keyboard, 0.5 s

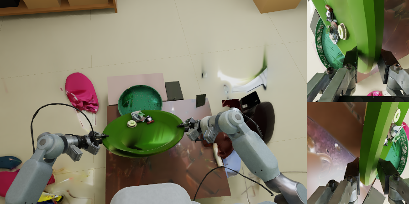R 117 1061 411, -63 75 22, -59 -64 49, 23. L -251 1064 360, 55 75 37, -44 64 -63, 24. Camera 1250, -1 88 47, 100 2 0

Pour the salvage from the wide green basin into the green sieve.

R> a4 r27 w31 k12 l2 x23 L> a4 r27 w32 k12 l2 x24
